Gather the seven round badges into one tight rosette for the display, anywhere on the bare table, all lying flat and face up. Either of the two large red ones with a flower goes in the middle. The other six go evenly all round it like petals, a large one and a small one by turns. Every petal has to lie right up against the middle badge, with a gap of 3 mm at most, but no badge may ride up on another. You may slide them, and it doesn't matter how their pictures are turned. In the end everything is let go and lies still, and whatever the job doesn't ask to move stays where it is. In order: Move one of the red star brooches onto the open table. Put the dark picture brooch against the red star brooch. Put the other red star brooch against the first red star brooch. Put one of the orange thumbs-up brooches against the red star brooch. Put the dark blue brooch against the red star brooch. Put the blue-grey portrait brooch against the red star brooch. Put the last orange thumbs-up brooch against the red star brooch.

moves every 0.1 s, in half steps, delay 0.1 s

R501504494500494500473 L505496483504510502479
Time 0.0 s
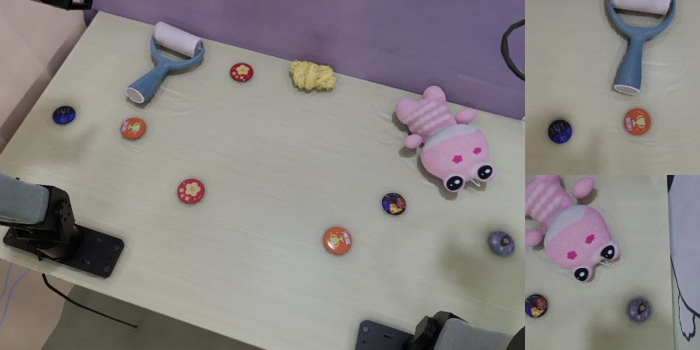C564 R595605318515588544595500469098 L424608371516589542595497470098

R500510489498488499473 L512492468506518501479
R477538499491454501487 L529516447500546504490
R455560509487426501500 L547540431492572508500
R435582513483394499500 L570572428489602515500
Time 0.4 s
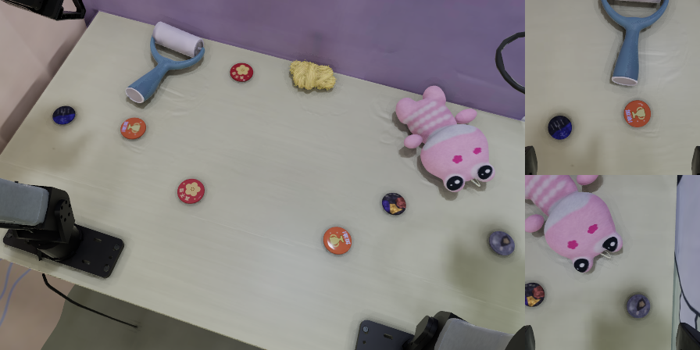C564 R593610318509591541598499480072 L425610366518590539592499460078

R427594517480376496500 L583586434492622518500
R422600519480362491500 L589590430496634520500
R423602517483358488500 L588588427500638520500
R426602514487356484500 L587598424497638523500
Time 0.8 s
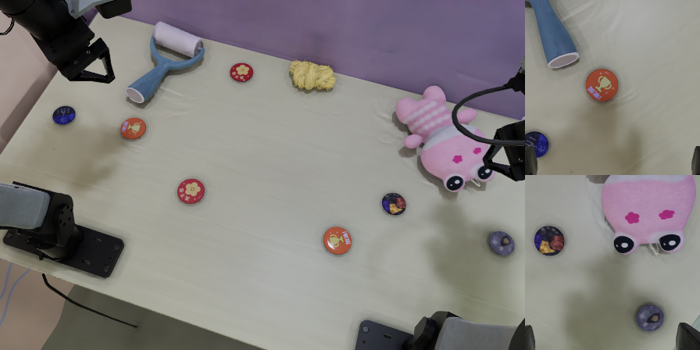C564 R583627319489596525593501538072 L438626355524596516554501416078

R430602511488356482500 L584610425493638525500
R433606508491358476500 L578612425501636529500
R440610507493358471500 L573612422505634528500
R446610503496364468500 L566602424514628523500
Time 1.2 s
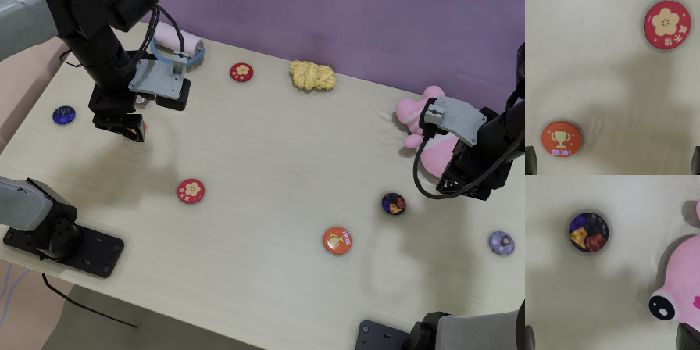C564 R570645321484598507543500590072 L454645342516599497483500402078

R452610501498368469500 L561600430516622522500
R466596498501392472500 L543586447514596517500
R475582498501412477500 L528574460512574514500
R491558496499444482500 L513552480509544508500
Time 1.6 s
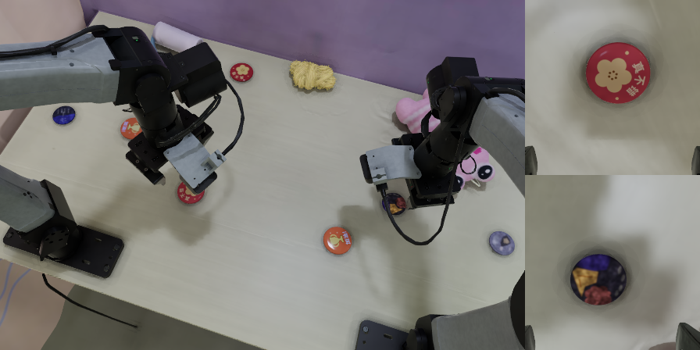C564 R561663323494600502480497598072 L466661330504600498430502429078

R499544497498468488500 L504540491504526506500
R504528500499484493500 L499526497503514503500
R504518500500492496500 L499518497501508503500
R502512501500494496500 L500512496499506502500
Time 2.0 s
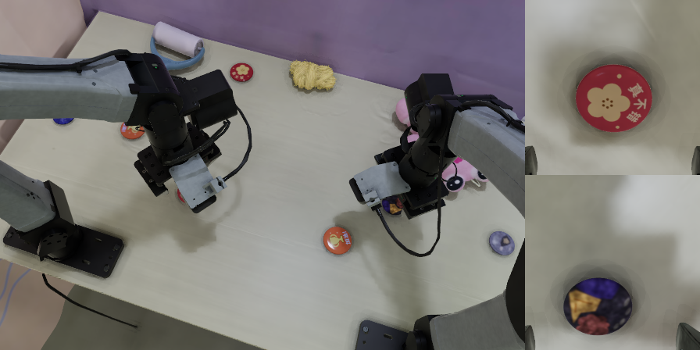C564 R560670322499600501463499593072 L467667329502600501421502438078

R502510501 L502510496499506502500
R502508501 L502508496500506500500
R502506501 L502506494
R501504503 L502504494
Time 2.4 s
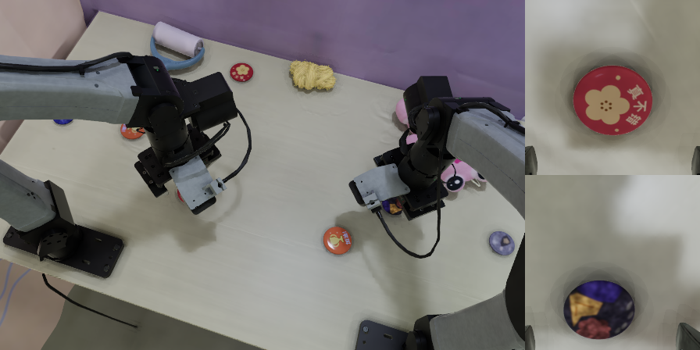C564 R560671322499600501462499593072 L466668329501600501421501439078

R501504503 L503502497
L503502497
L502502496
L502502496
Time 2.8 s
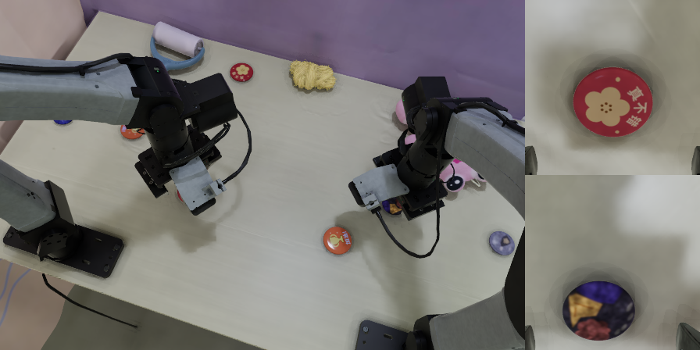C564 R560671322500600501461500592072 L467668329501600501420502440078

hold
hold
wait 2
L503514499
L505528498
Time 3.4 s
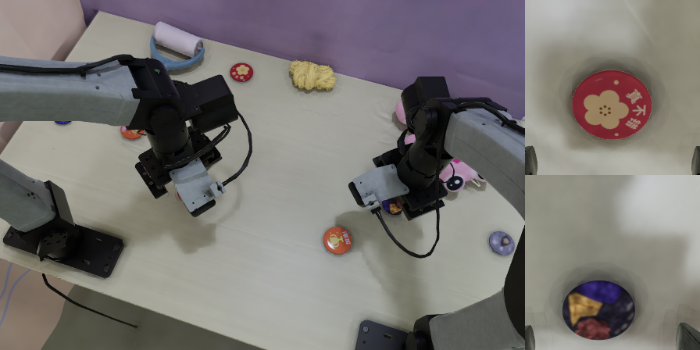C564 R560671322500600501461500592072 L467669328502600501419502441078

L502542494
L501548494
L498538495
L495526496
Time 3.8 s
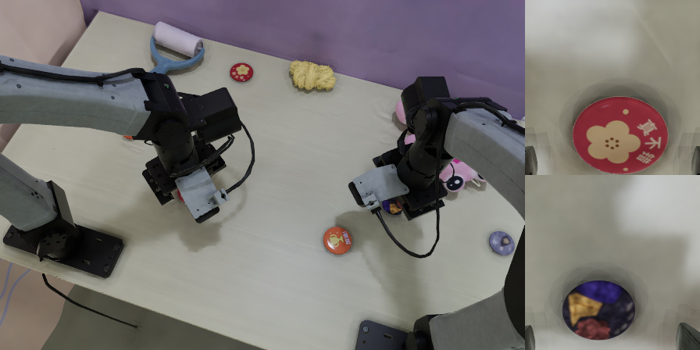C564 R560671322500600501461500592072 L468676328502600501419502442078

L498514499
L500508500
L498504499
hold
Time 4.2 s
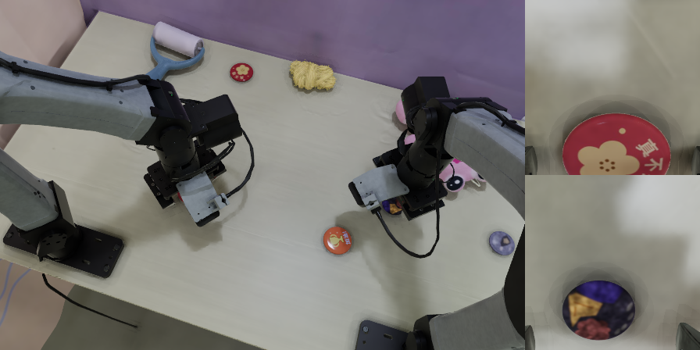C564 R560671322501600501461500592072 L468678328501600501419502442078

hold
hold
L500500500500496500467
L500502500500496500467
L514480508505496489484
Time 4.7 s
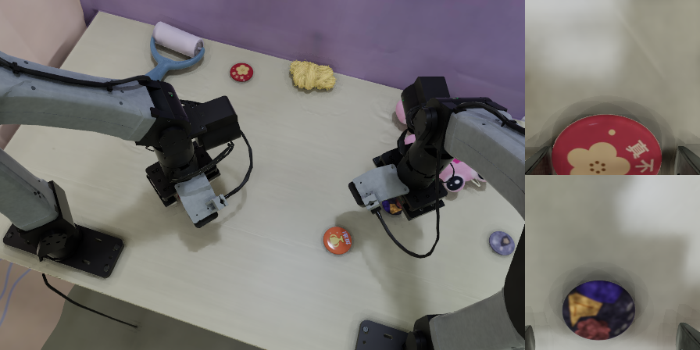C564 R560671322501600501461500592072 L467679327500600500419500442055

L525458513509498480495
L531434518511498479495
L535418520509498480495
L551420522504496491505
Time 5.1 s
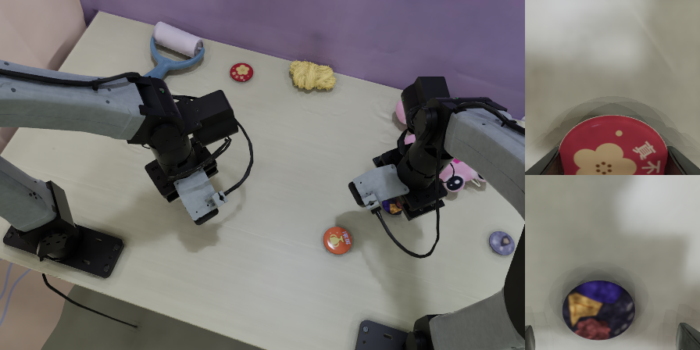C564 R560671322501600501461500592072 L469674328505600503419506442049

L565424526501496498500
L603442538500494500500
L632460546500492500500
L644488551501492498500
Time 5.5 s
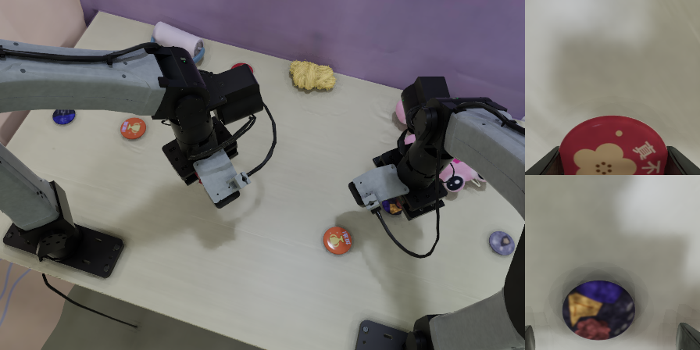C564 R560671322501600501461500592072 L480665332504600502419505441049

L635510550501492498500
L584544532499492502500
L541566516498494506500
L515552505
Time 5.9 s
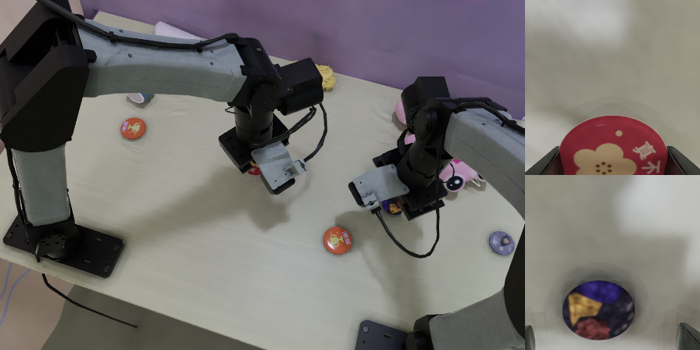C564 R560671322501600501461500592072 L498671338502600501421502439049

L506536502
L500520500
L498514499
L498512499
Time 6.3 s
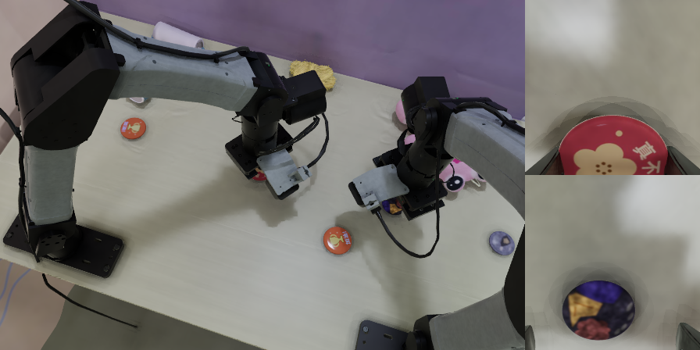C564 R560671322501600501461500592072 L499677339501600501421502439049

L498510499
L498508499
L498506499
L500504500
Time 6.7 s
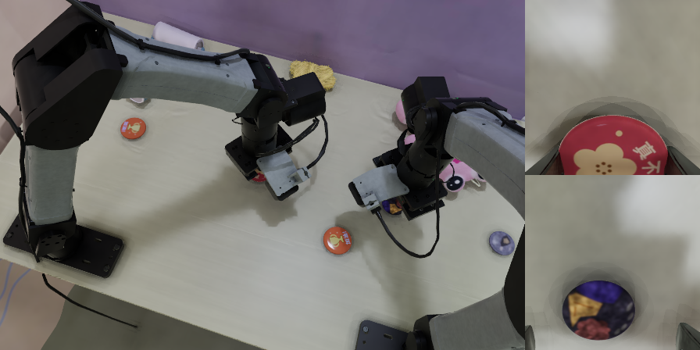C564 R560671322501600501461500592072 L499678339501600501421501439049

L500504500
L500504500
hold
hold
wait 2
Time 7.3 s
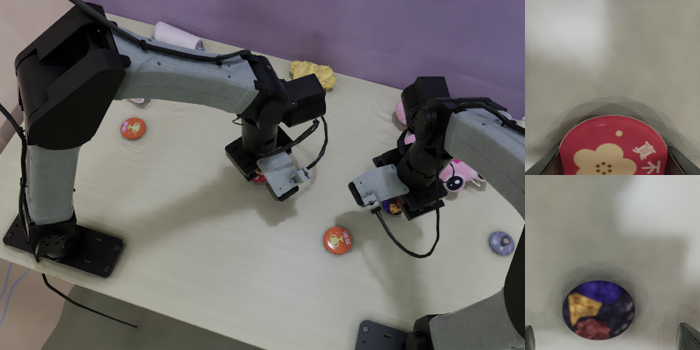C564 R560671322501600501461500592072 L499678339501600500421501438049

R504508500
R510518498
R511530494
R513540484
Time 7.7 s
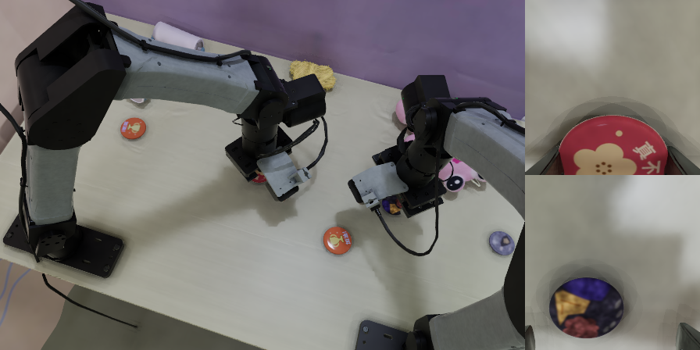C564 R560672324500600504460497592072 L499678339501600500422501438049

R512538477491502501500
R511530479493502501500
R510522482494502499500
R510518482494502499500
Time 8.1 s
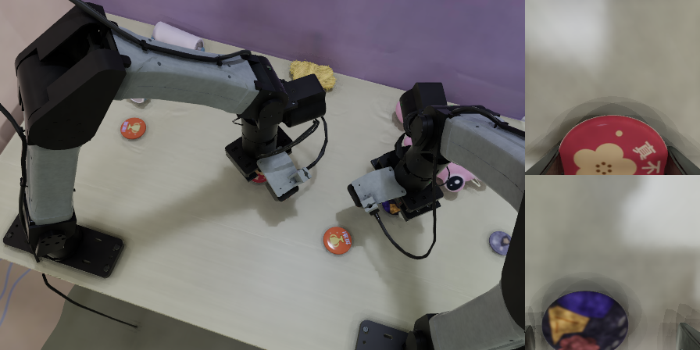C564 R561676324500600503460497592072 L499678339500600500422501438049

R508516482494502499500
R508512482
R508512482
R508512482496502500500
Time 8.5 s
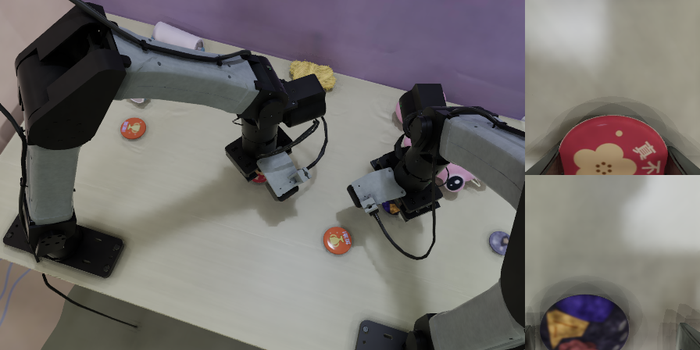C564 R561677324500600503460497591072 L499678339500600501422501438049

R508512482496502500500
R506508487
R502502494
hold
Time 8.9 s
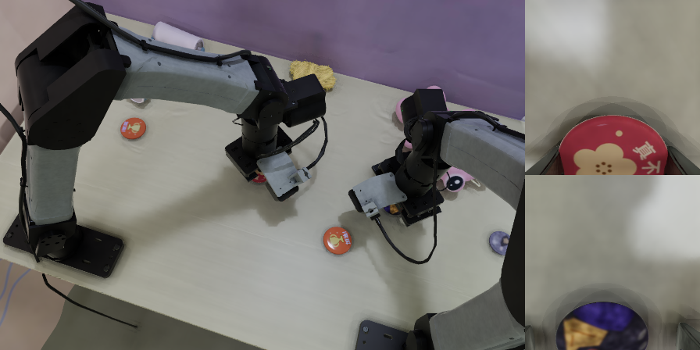C564 R562678322501600501460499592072 L499678339500600501422501438049

hold
L502498501501500498514
L502500501500500500506
L498474514503496493500
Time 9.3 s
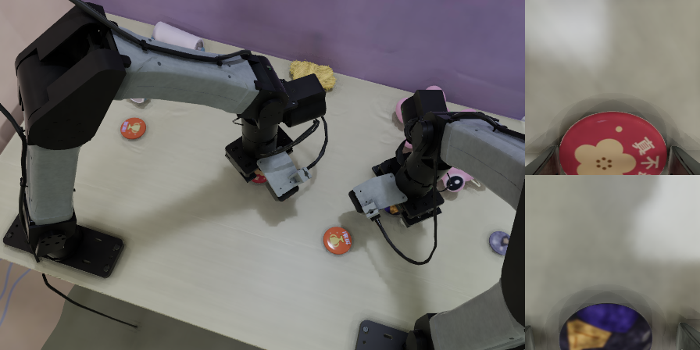C564 R562678322501600501460500592072 L499678339501600501422501438056

L494450528506492485500
R502498501500500500467 L504424532507492483500
R502498501500500500467 L514404532508492482500
R501476509509500499485 L506402551505482483521
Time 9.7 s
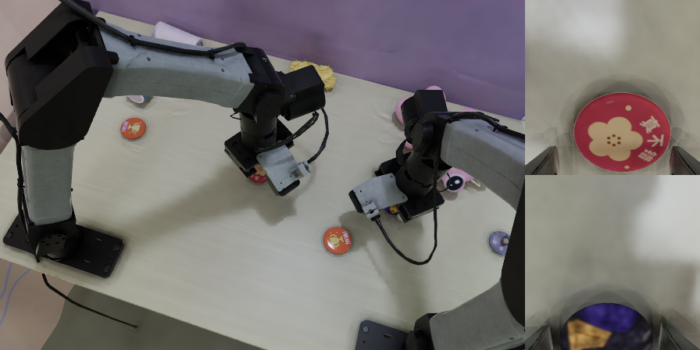C564 R562678322501600501460500592049 L500673340504600502422504437056

R498454519517500501500 L490406570502472486521
R488430528522496501500 L468440610494450489511
R477418534519492502500 L461470636487436490500
R447428542506488501506 L457490651484428487500
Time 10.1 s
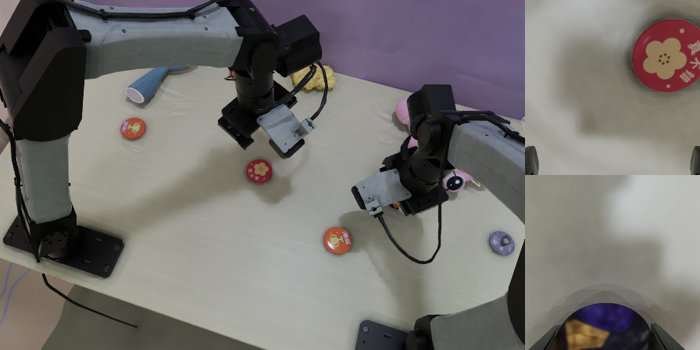C564 R562673323500600507460494592044 L498661354508600504434509425076

R418438548497484501500 L455504649482426486500
R378458561496478500500 L457504645484424482500
R355474568496478500500 L462496643485424478500
R339482574497476501500 L468500630488430477500
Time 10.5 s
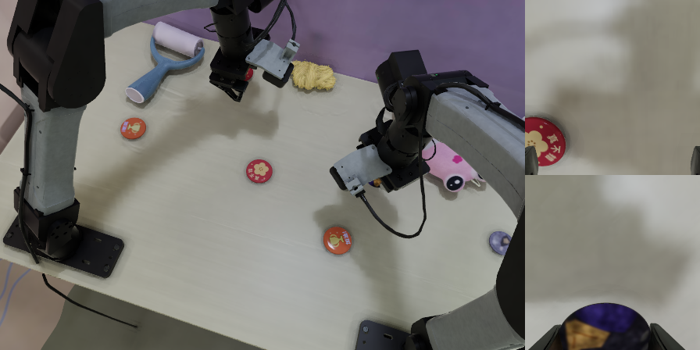C564 R548664331499600506448495585044 L491661381514599504469508405077

R337488575499478502500 L474506615490438478500
R354500576499484502500 L484516582493454482500
R369508576498488499500 L490522559494466484500
R397518558498492499500 L489540521490478493500
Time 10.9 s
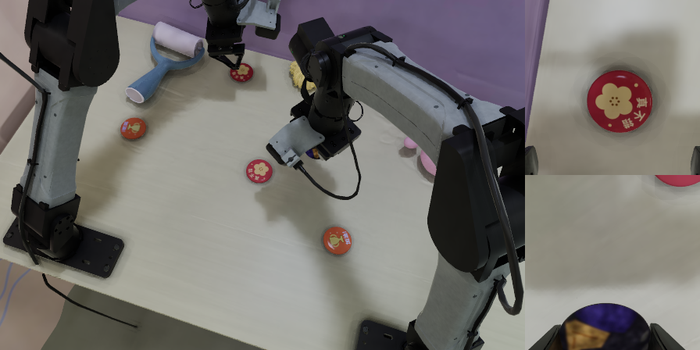C564 R522663344499600504436496576043 L486663399520598507499507400077

R411526540500492500500 L483554493486486498500
R445542507496496498500 L484548487487492501500
R470556489493498497500 L482540486487494501500
R485546485493500497500 L497528481489498500500
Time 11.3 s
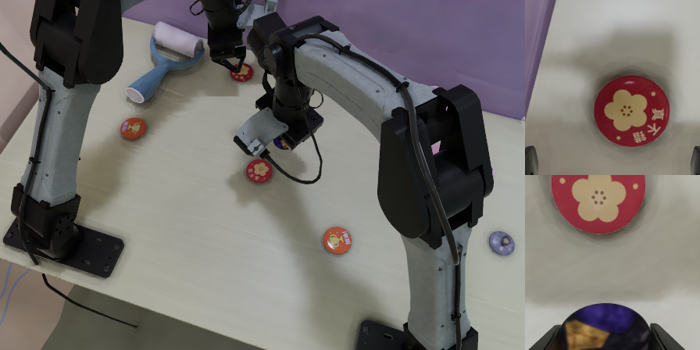C564 R510668349499600503432497573043 L486668401521598506504505400077

R492540483493502497500 L509524474492502499500
R488528486 L507524475492502499500
R488522488 L503522477492502499500
R490520489 L502516481492500499500
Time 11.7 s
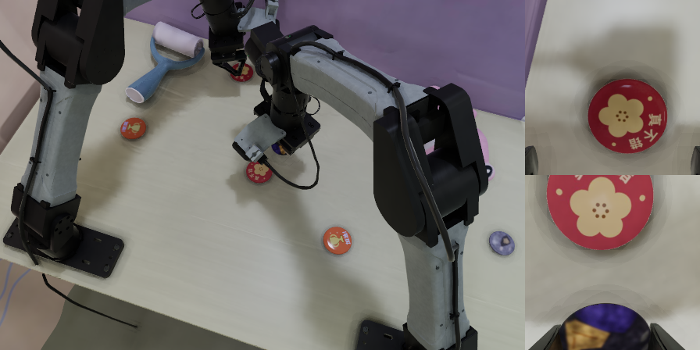C564 R510671348499600502432498573043 L487669400521598505504504400077

R490520489 L498516484492500499500
R491518490 L498516484492500499500
R491518490 L498514484492500499500
R492516492 L499512487494500499500
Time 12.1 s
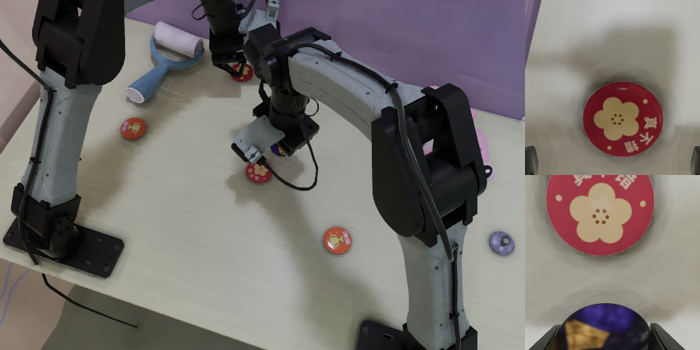C564 R510672348500600502432499573043 L487670399521598504504503400077

R495510496 L499508491
R496504498 L500506496
hold
hold
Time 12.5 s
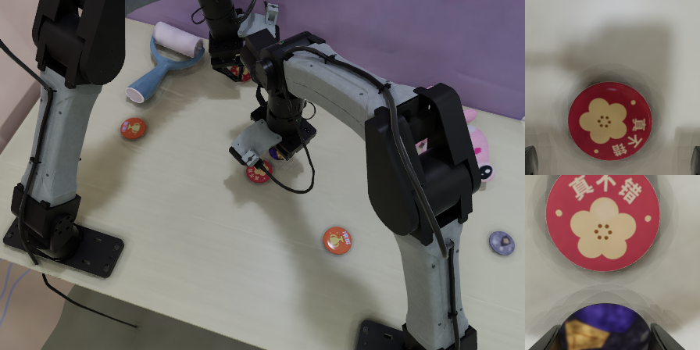C564 R509674347501600500432500574043 L487671398521598502504501400077

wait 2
R496506498 L501512503
R493516495 L503522503
R492520492 L501534503
R497520488 L500540500
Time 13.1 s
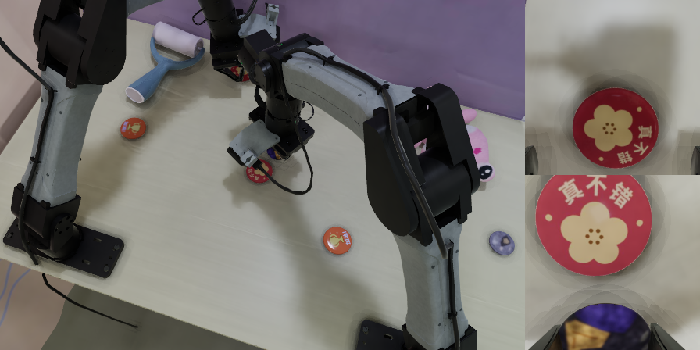C564 R508675347500600501432499573043 L487673399522598502504502400077

R499514491 L499532497
R501508494 L499522497
R502506496 L500512500
R502504496 L500508500
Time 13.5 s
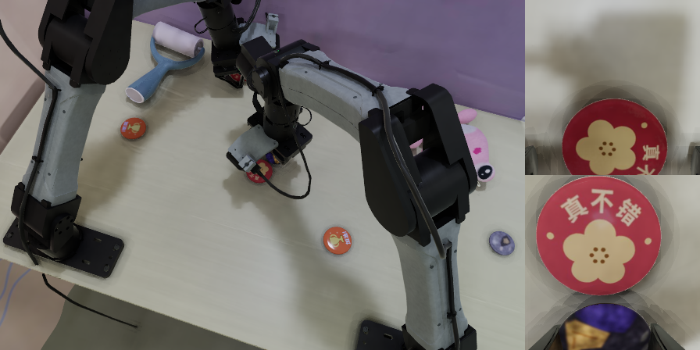C564 R508677346500600501432500573043 L487678398521598502504501400077

R502504496 L500508500
R502504496 L501506498
R502504496 L501504498
hold
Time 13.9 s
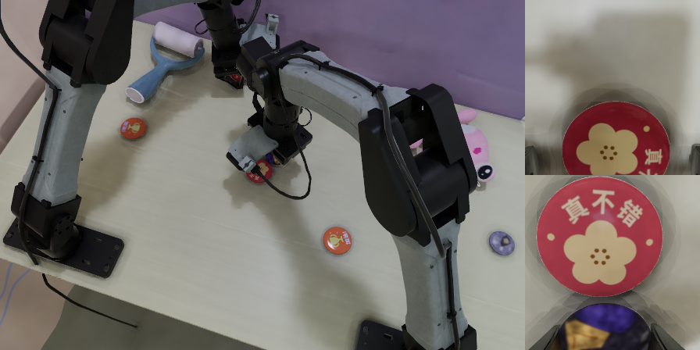C564 R508677346500600501432500573043 L487678399521598502504501400077

hold
hold
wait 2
R498500499500500500514
R500500500500500500506
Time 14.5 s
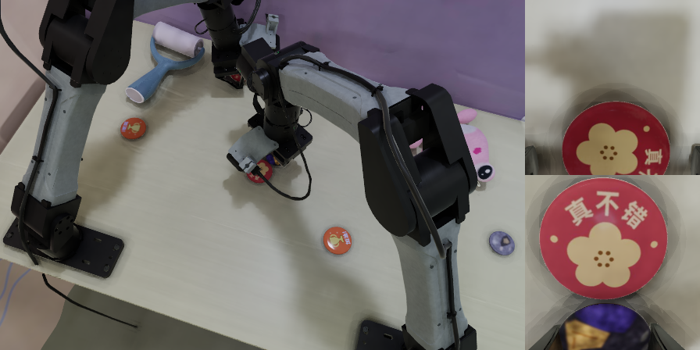C564 R508677346500600500432500574046 L487678399521598502504501400077

R509472510507504503500 L500504500500500500468
R519444521512506507500 L498504499500500500467
R514416528516508509500 L501470507508500497484
R504390532519506511500 L503438514514500493495
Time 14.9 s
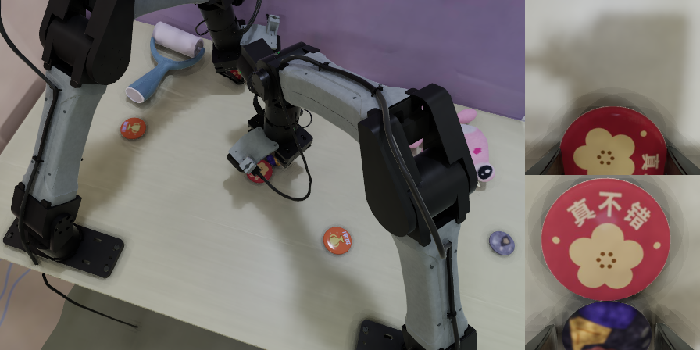C564 R508677346500600501433500574050 L488678398522597501504500400049

R523396492512522507527 L507412518517500492495
R545410452505540504527 L509388524519500491495
R569426410504568506514 L515368500519520491505
R581440393505592509500 L519356476521540492500
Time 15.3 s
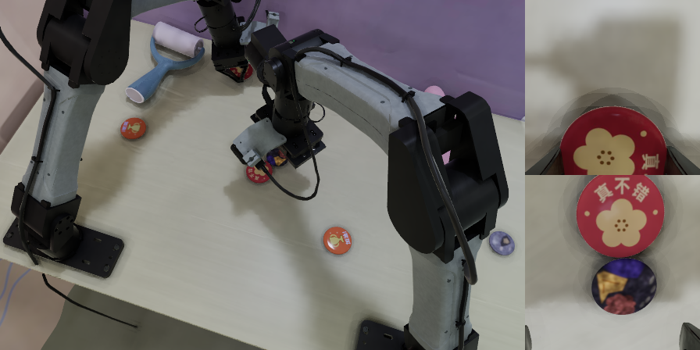C564 R512666341499600502441498581076 L488675397522598501504500400049

R585452384505608509500 L519388421516578494500
R584460382505618509500 L520426382511606496500
R579476388505614509500 L519456356507626499500
R572486398505606509500 L522474353507634499500
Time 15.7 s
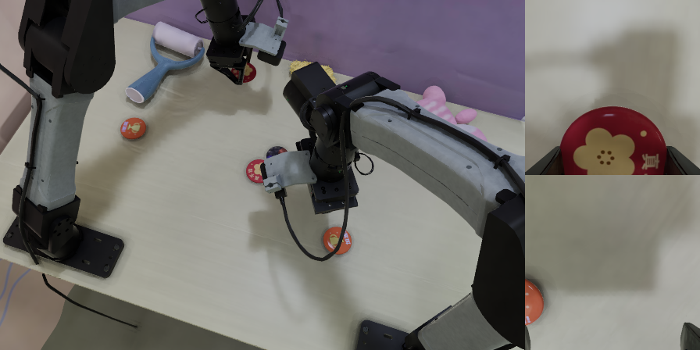C564 R526662318499600502486498599077 L490665383520598494468501405049

R555498428506586507500 L529482373511630494500
R538508451504568506500 L531484387514622488500
R523524477499544502500 L524494419513592486500
R516536489494528498500 L517502446510566487500
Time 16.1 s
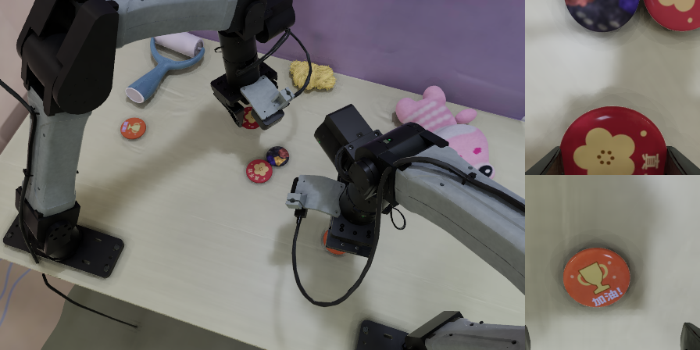C564 R535664304499600502528499596077 L496669358510598483415500447049

R509526499496516498500 L505512474505540493500
R506518501498510499500 L500518485502522496500
R499504502502502501500 L501516494501512498500
R492500499502498501500 L498518495497508501500
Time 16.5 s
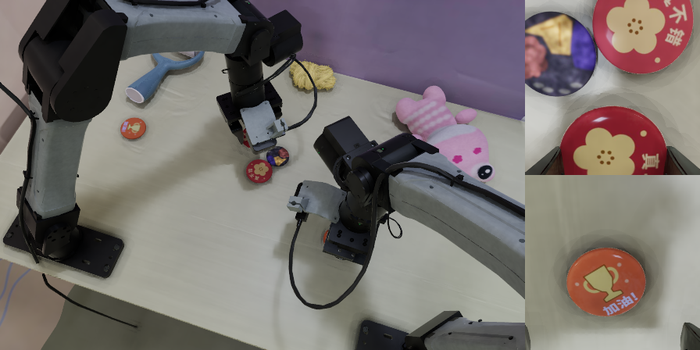C564 R536668303500600500533500594077 L497673354509598483409501460049

R494498499 L500512496497506501500
R496498500 L499506497
R499496502
R499496502 L503496499502506496500
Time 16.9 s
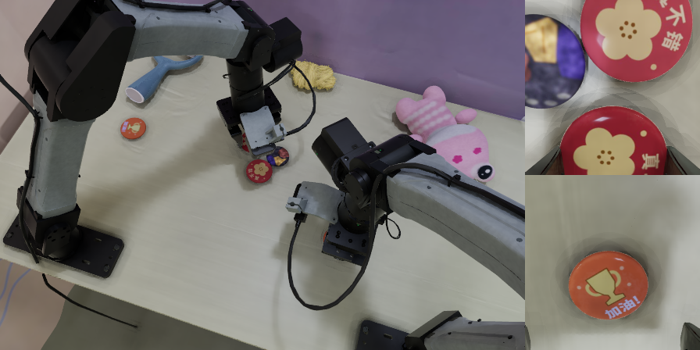C564 R535669303501600499533500595077 L496676353507598481408499460049

L503496499
L501494498
L502492501
L502492501
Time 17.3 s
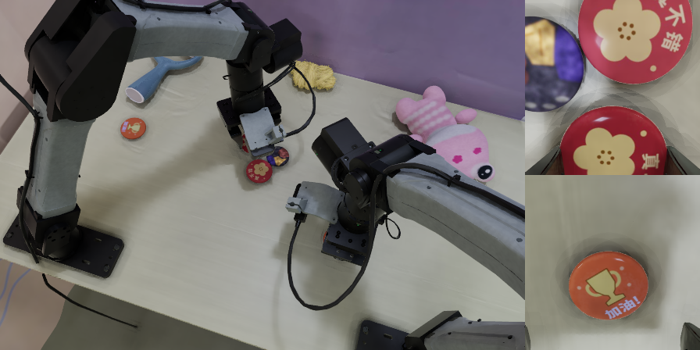C564 R535669303501600499533500595077 L496676353507598481408500462049

L502492501
L502492501
L502492501
L502492501
